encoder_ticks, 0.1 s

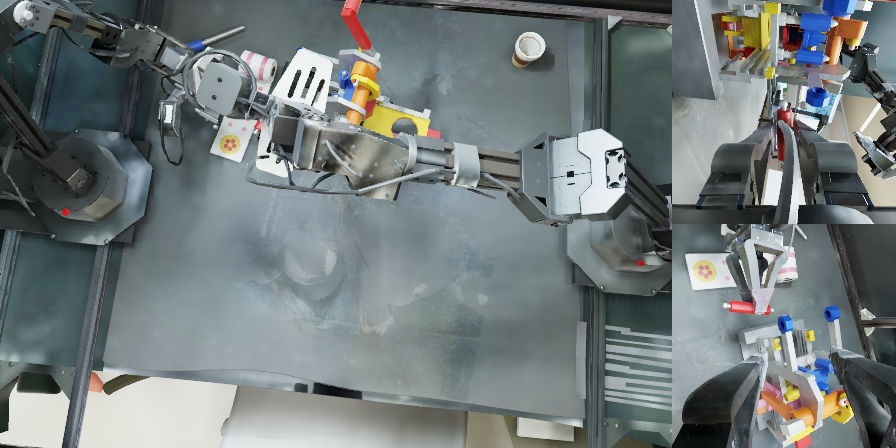R joints 2 41 -59 -34 91 12, 96 111 246, 55 25 -80, 83 -32 46, 48. L joints 62 13 54 -90 85 -119, 122 158 134, -45 -89 -7, 5 -11 99, 11. Camera -196 22 919, 19 1 -98, 9 -100 1
2069,2511,1381,1663,3081,2189,48,2758,2197,2663,1027,3010,697,11

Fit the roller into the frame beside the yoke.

2069,2502,1387,1662,3077,2191,49,2808,2227,2677,963,3025,641,0
